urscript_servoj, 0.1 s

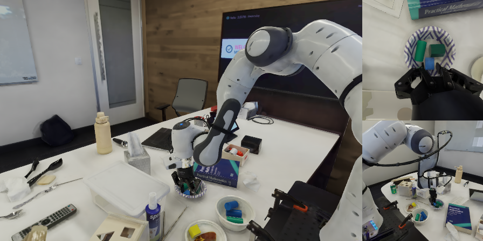R joints -22 57 17 -108 -57 153 -62, 555 -29 27, -2 -14 -99, -98 -21 5, 44. Camera 80 551 645, 63 -70 -34, -73 -68 3
servoj([-0.3837, 1.0015, 0.2900, -1.8846, -1.0028, 2.6757, -1.0762])
rq_move(128)

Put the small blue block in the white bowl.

servoj([-0.3834, 1.0077, 0.2984, -1.8665, -0.9896, 2.6396, -1.1080])
rq_move(126)
